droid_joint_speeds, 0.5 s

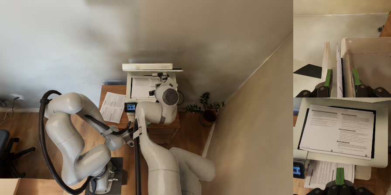R joints -21 -58 41 -153 44 135 -15, 418 -110 503, 57 8 -82, 15 -99 1, 0. L joints 36 45 -43 -163 -128 106 -58, 304 -59 211, 51 -86 -4, -4 2 -100, 36. Camera -85 -31 1348, 48 -1 -88, 0 -100 1

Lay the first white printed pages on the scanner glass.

[0.01, -0.01, 0.00, -0.01, 0.00, 0.00, 0.03, 1.00, -0.09, 0.28, -0.06, -0.03, -0.39, -0.30, 0.34, 0.61]
